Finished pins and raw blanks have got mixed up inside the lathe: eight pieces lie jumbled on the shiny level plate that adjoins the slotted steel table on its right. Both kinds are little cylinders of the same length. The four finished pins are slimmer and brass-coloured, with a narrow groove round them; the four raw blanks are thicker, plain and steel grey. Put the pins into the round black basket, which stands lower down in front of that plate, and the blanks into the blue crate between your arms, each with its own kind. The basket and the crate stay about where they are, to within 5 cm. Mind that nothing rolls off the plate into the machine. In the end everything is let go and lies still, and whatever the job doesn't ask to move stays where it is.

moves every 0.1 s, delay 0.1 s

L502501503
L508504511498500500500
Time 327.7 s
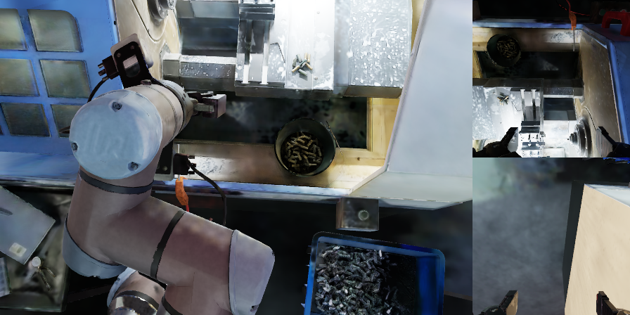C576 R693654297503588548400501505087 L472654312503588548400500507088

L517509524496500500500
L529516540493501500500
L542525557490501499500
L554536571488501499500
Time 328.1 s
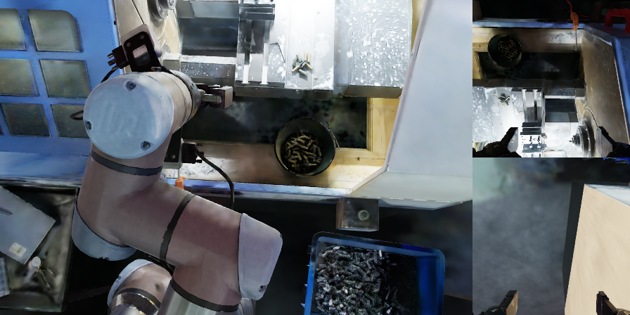C576 R693654297503588548400500505087 L475656317503589545400500507088

L565550582485501499500
L574565590484501500500
L559555570487500500500
L564568572486500500500
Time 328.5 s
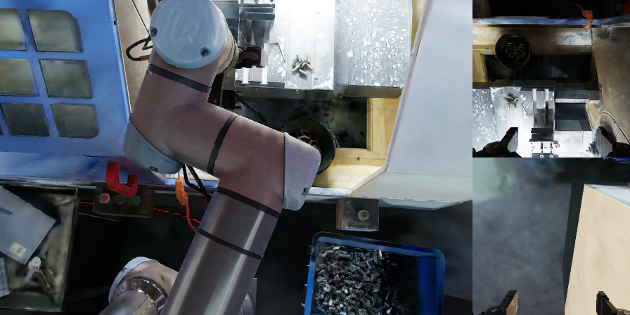C576 R693654297503588548400500505087 L492669338504594533400501508088

L568581572485500501500
L555567556488500501500
L560582559487500501500
L563595557487500501500
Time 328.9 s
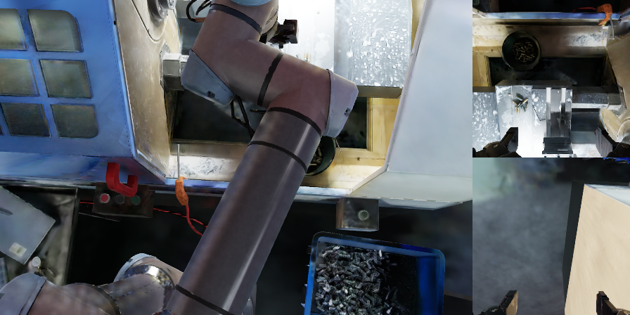C576 R693654297503588548400500505087 L506686354503598522400501507088

L550578545489500501500
L554590544488500501500
L553597540488499502500
L553604536488499502500
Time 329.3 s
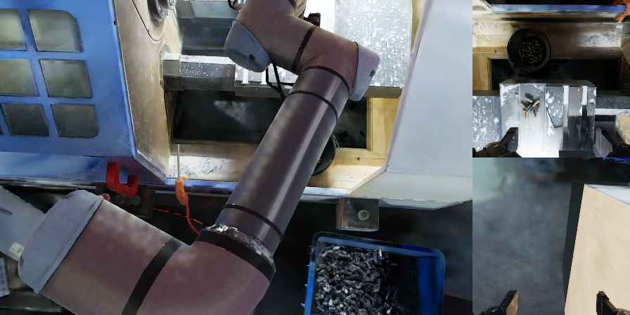C576 R693654297503588548400500505087 L517704364502599513400501507088

L550603531488499502500
L542592524490499502500
L531571516492500501500
L520547510495500501500
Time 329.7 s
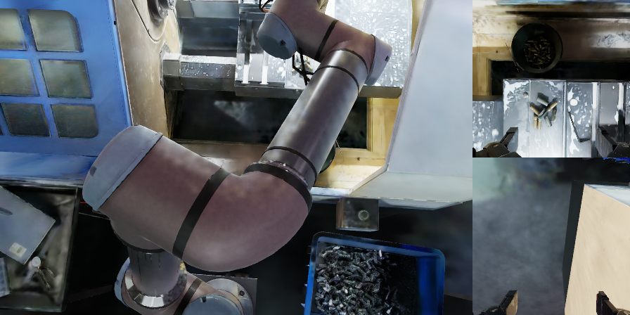C576 R693654297503588548400500505087 L529728372500600503400500507088

L512528506
L506514503
L503507502
L502503501
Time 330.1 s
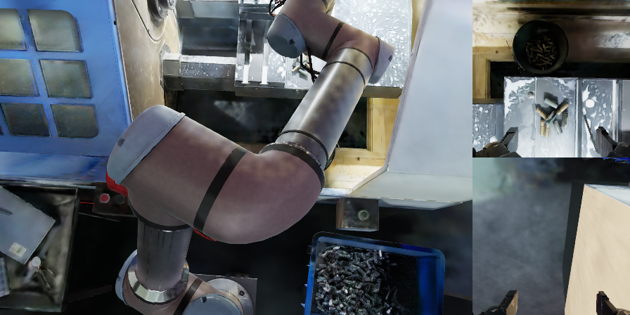C576 R693654297503588548400500505087 L533737374500600500400500507088

L501501501
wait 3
L500500500500498500500
L501502499500495500500
L501505498500489500500
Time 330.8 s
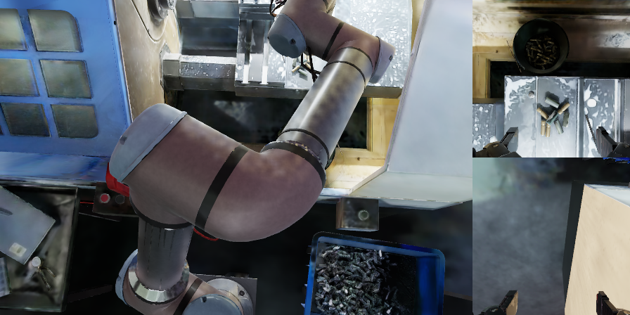C576 R693654297503588548400500505087 L533737374500600500400500506088

L501508496500483500500
L501511494500476499500
L501514492500470499500
L502517491500465499500
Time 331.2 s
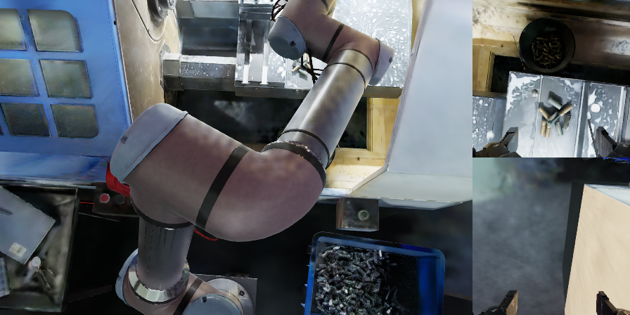C576 R693654297503588548400500505087 L534739373500600500400500490088

L502518490500462499500
L502519489499459500500
L502520488499458500500
L501519488499458500500
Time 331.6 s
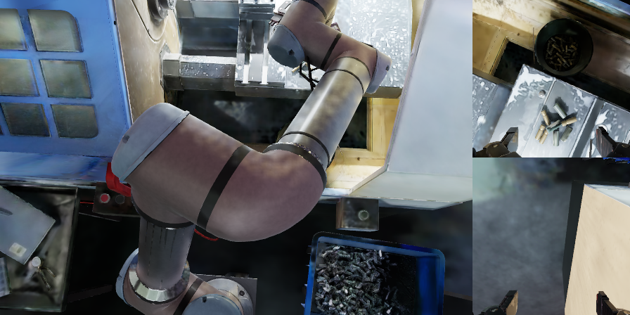C576 R693654297503588548400500505087 L534742371501600500407501463088

L501518488499460499500
L501517489499463499500
L500515490499468499500
L500513491499473500500
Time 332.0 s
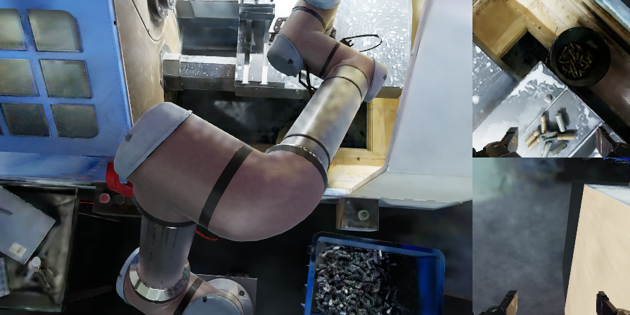C576 R693654297503588548400500505087 L535747369502600500427501432088

L500510493499480500500
L500507495499487500500
L499504497500493500500
L499503498500496500500
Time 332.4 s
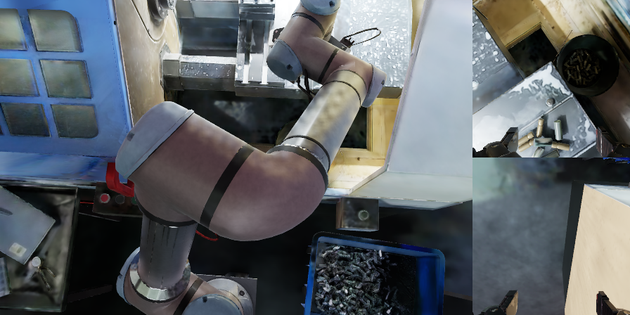C576 R693654297503588548400500505087 L535749367502600500438501421088

L499502498
L499501499
hold
hold
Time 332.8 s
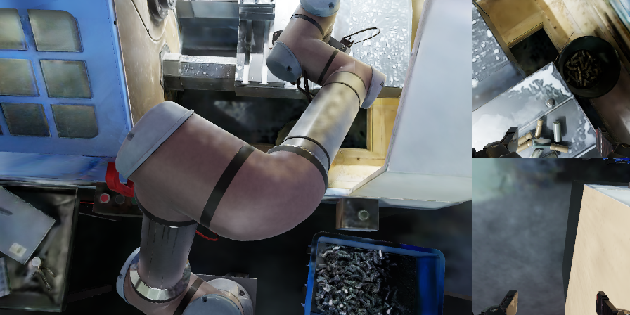C576 R693654297503588548400500505087 L535750367502600500440501420088

hold
hold
L500500500500501500460
L500500500500501500460
L500500500500501501460
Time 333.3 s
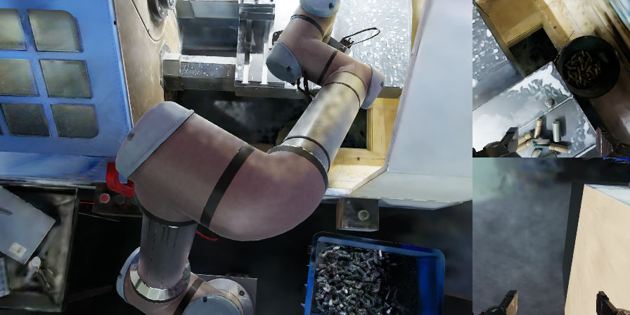C576 R693654297503588548400500505087 L535750367502600500440501420088

hold
L500501500500500501460
L500501500500500501460
L501501500500500501467
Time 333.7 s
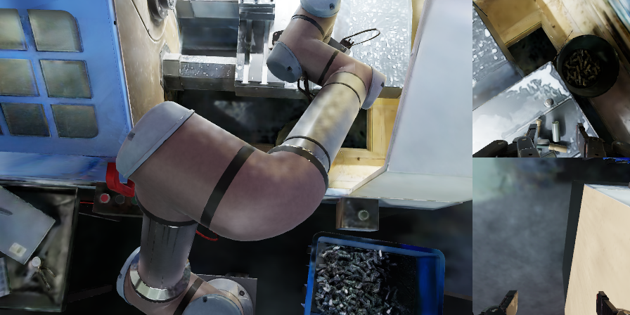C576 R693654297503588548400500505087 L535750367501600500440500420047

L501501500500500501467
L500501500500499501478
L500502500500499501494
L500505500
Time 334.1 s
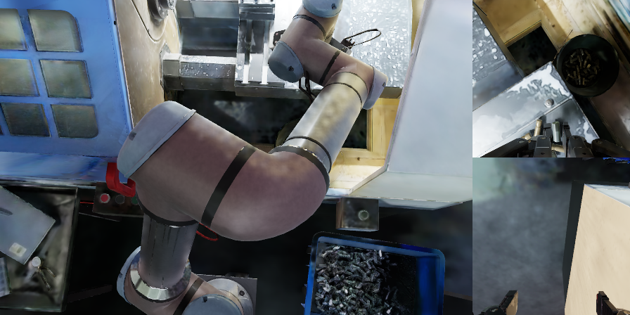C576 R693654297503588548400500505087 L535750367500600500440500420015

L500507500
L500510500
L500511500
L499511500
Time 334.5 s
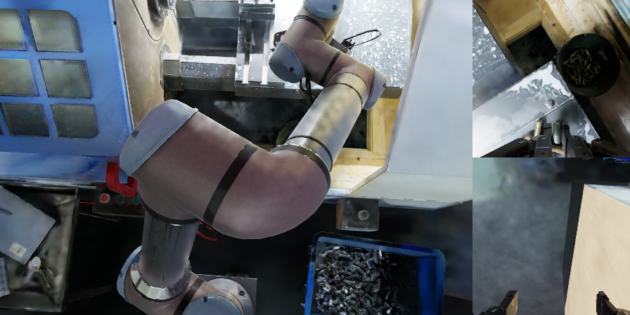C576 R693654297503588548400500505087 L535751367499600500440500420014

L499511499
L499509499
L499507499
L499506499
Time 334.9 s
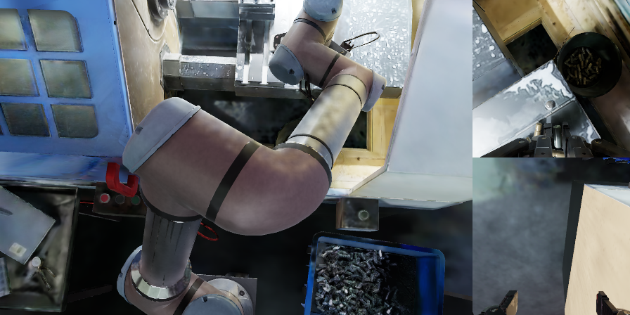C576 R693654297503588548400500505087 L535754367499600500440500420014

L499504499
L499503499
hold
L499501500500501499486
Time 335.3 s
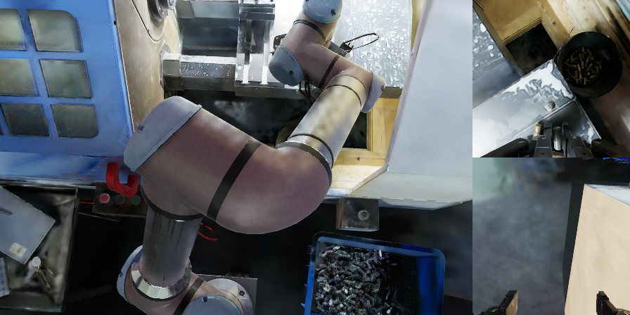C576 R693654297503588548400500505087 L535755367499600500440500420014

L500501500500501499486
L500500500500501500486
hold
L499500499500500500491
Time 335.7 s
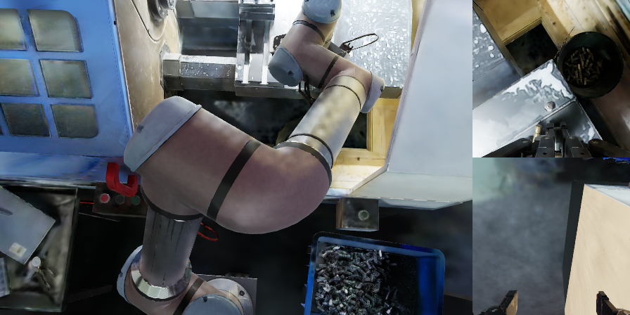C576 R693654297503588548400500505087 L535755367500600500440500420009

L499500499500500500491
L499500499500500500491
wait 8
L499496499
L499492499
L499488499
L500484500
L501479501500500496491
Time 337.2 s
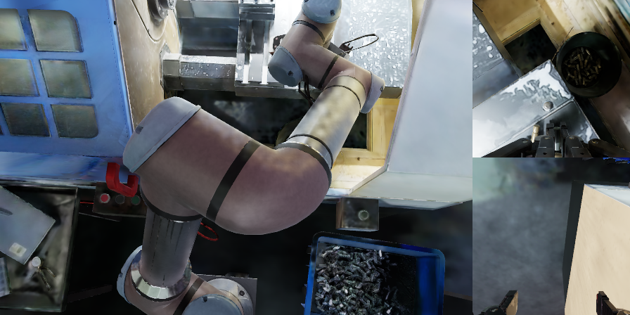C576 R693654297503588548400500505087 L535754366500600500440500420009

L502476502500500492491
L502480502500500492491
L501485502500500493491
L501490502500500495491
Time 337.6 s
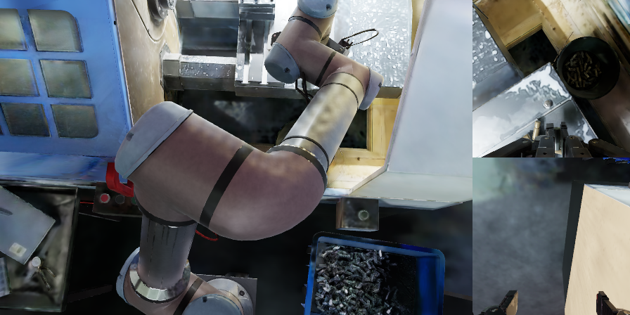C576 R693654297503588548400500505087 L535749367505600499440502420009

L500494501
L500496501
L500496501
L500497501
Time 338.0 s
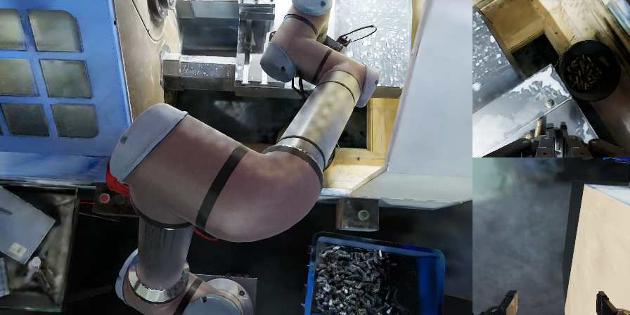C576 R693654297503588548400500505087 L535748367507600499440503420009

L500498500
L501498500
hold
hold
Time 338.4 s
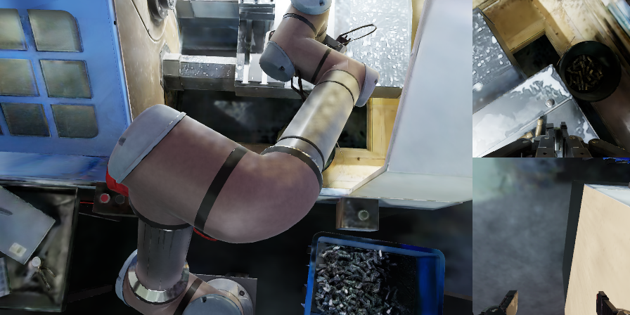C576 R693654297503588548400500505087 L535748367507600500440504420009

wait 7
L502501496
L508503483500503501491
L516505462500507501491
L523506437500512501491
L528509412501516502491
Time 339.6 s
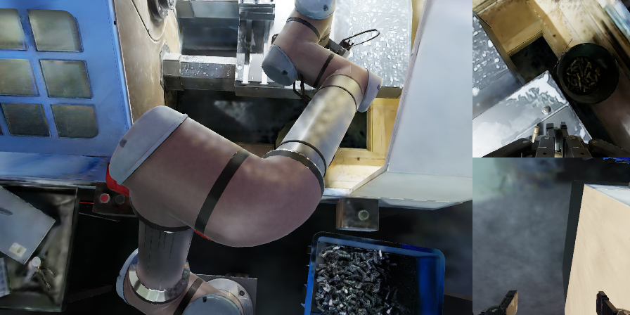C576 R693654297503588548400500505087 L538749361506600499437503422009

L528512389501520502491
L522516370501524502491
L514513396501519502491
L504516388501521502491
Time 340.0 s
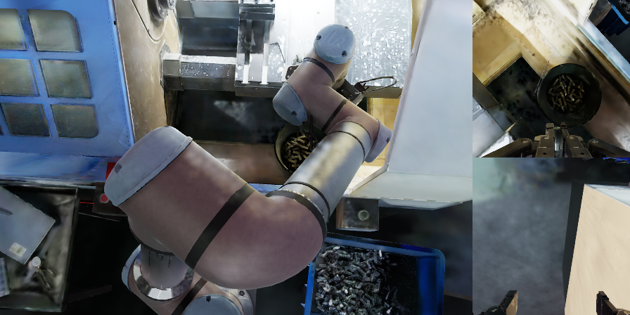C576 R693654297503588548400500505087 L544751335504600499425502434009

L493519382501522502491
L481523372501525502491
L481519399501520502491
L471521400501521502491
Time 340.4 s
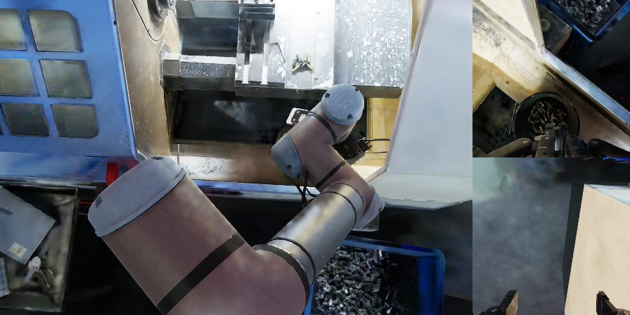C576 R693654297503588548400500505087 L544755310503600499416501446009

L462522405501521501491
L455523408501521501491
L451523415501520501491
L454521430501518501491
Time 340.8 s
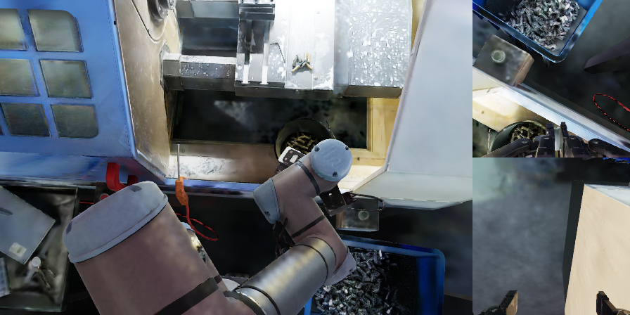C576 R693654297503588548400500505087 L534761284501600499407500464009

L463516449501513501491
L475511468501509501491
L485506482501505500491
L492503491
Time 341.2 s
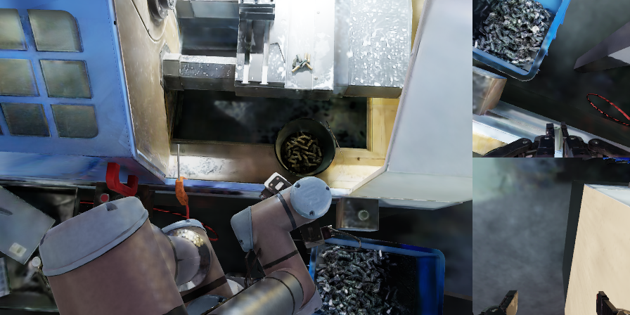C576 R693654297503588548400500505087 L527765273500600500404500473009

L496501496
L498500499
L500500500
hold
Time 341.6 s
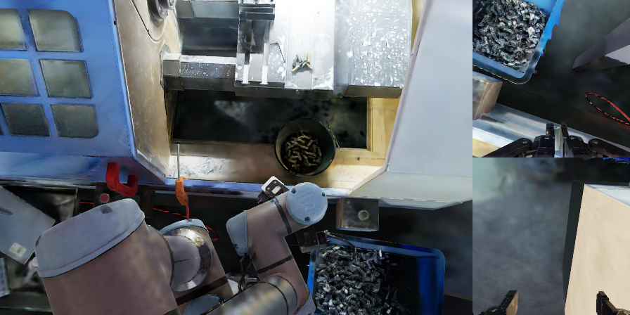C576 R693654297503588548400500505087 L525765271500600500403500475009

hold
hold
L504501500
L514503499500503500491
L529507498500506500491
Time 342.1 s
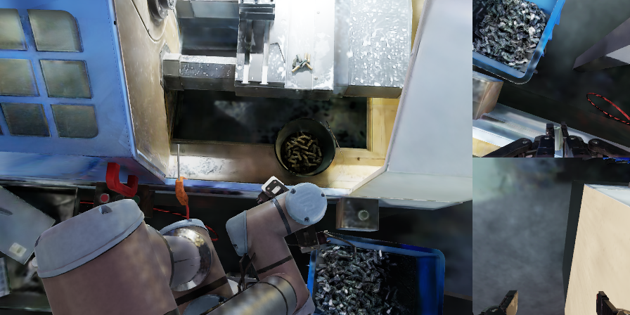C576 R693654297503588548400500505087 L526765271500600500403500475009

L549513495500510500491
L568520490500514500491
L586530483500518500491
L599541473500521500491
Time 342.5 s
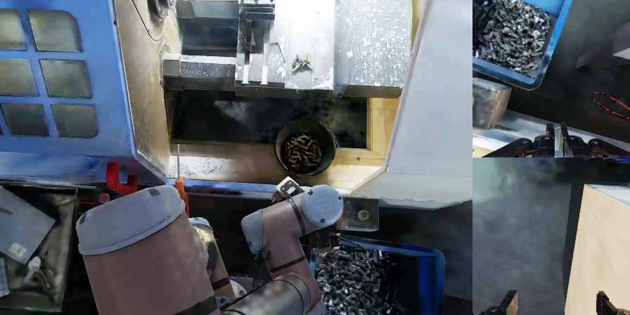C576 R693654297503588548400500505087 L536768270500600500402500482009

L608554461500524500491
L585546466500519500491
L585556456500520500491
L583566446500521501491
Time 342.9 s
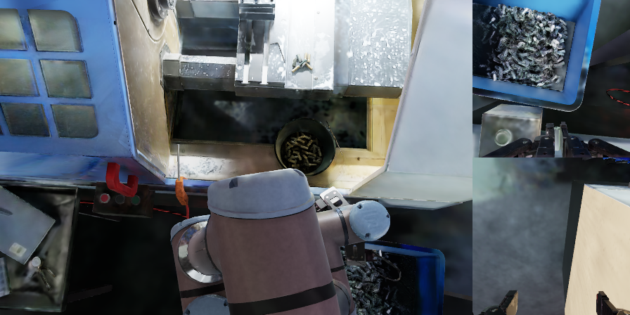C576 R693654297503588548400500505087 L559778263500600500400500500009

L584580433500524501491
L565566444500519500491
L559574437500520500491
L551579432500520500491
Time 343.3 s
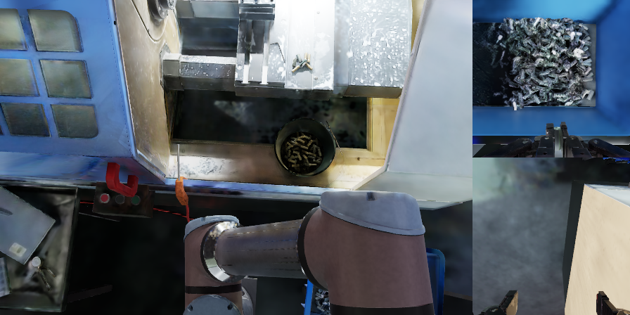C576 R693654297503588548400500505087 L578794250500600500402500517009

L545586426500521500491
L537589425500521500491
L527584430500519500491
L517572441500516500491
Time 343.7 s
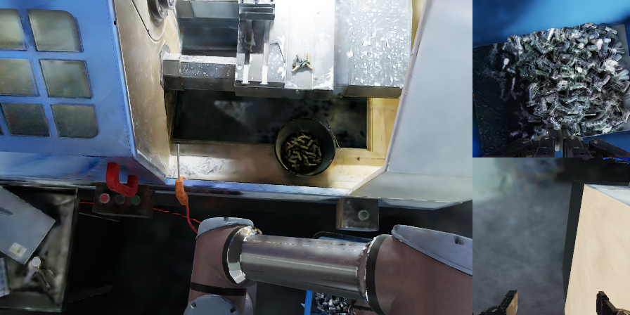C576 R693654297503588548400500505087 L591816231500600500407500536009

L510555456500511500491
L505536472500507500491
L502521484500504500491
L501511492
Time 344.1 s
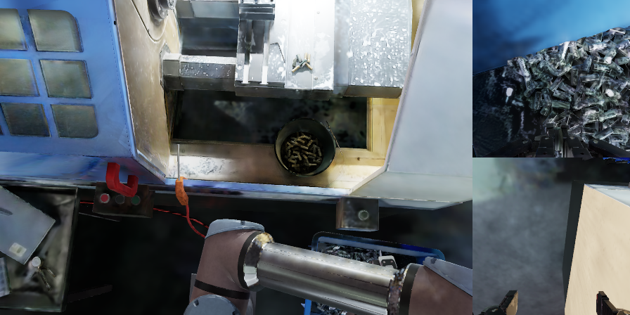C576 R693654297503588548400500505087 L593828222500600500410500544009

L500506496
L500503498
L500502499
hold
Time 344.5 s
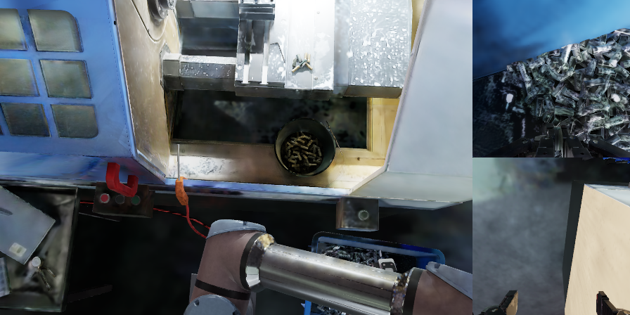C576 R693654297503588548400500505087 L593830221500600500411500545009

hold
hold
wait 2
L500499501500500500531
L500499501500500500531
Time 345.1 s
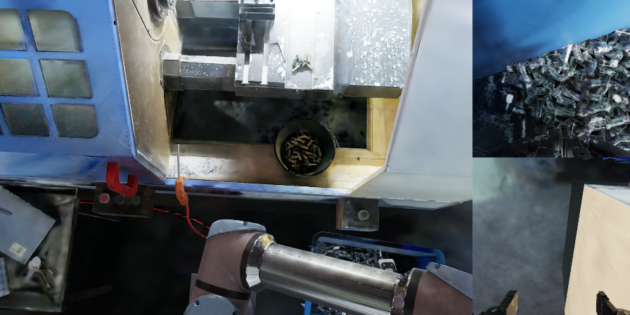C576 R693654297503588548400500505087 L593830220500600500411500545009

L500496501500500501531
L500494501500500500531
L500494500500500500520
L500495500
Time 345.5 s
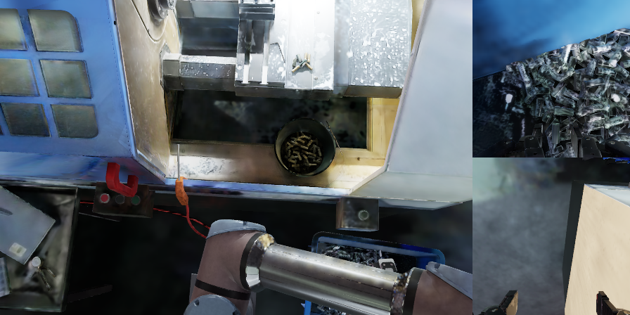C576 R693654297503588548400500505087 L593829221500600500411500545038

L500496500
L500497500
hold
hold
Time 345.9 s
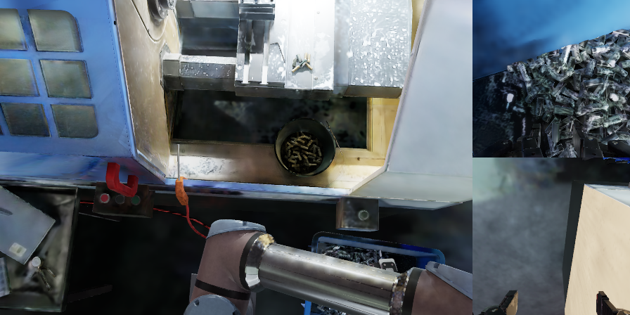C576 R693654297503588548400500505087 L593828221500600500411500545040

hold
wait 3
L500497503
L499488511500497500500
L496472524500494500500
